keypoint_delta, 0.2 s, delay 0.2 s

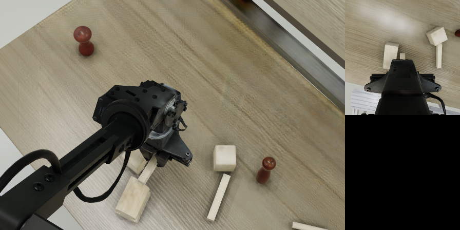R -21 687 257, -1 100 -2, 86 0 -51, 9. Camera 750, 0 91 42, 100 0 0

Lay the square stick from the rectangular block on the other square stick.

R572499461513501500496501508
